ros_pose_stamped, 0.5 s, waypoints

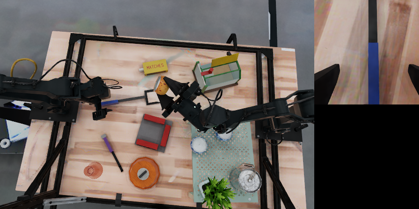R 41 27 318, 59 79 16, 26 -37 89, 62. L 43 258 43, 11 -47 -87, -97 -25 1, 79. Camera -200 25 1005, 25 2 -97, 9 -100 1
right_pose: {position: {x: 0.0405, y: 0.0268, z: 0.3178}, orientation: {x: 0.333, y: 0.556, z: 0.758, w: 0.074}}
right_gripper: {position: 0.0617}
left_pose: {position: {x: 0.0426, y: 0.2577, z: 0.0426}, orientation: {x: 0.766, y: -0.592, z: 0.195, w: 0.159}}
left_gripper: {position: 0.0794}

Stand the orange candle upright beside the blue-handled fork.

right_pose: {position: {x: 0.0405, y: 0.0269, z: 0.3176}, orientation: {x: 0.334, y: 0.556, z: 0.757, w: 0.073}}
right_gripper: {position: 0.0492}
left_pose: {position: {x: 0.0402, y: 0.2654, z: 0.0595}, orientation: {x: 0.765, y: -0.593, z: 0.196, w: 0.161}}
left_gripper: {position: 0.0793}
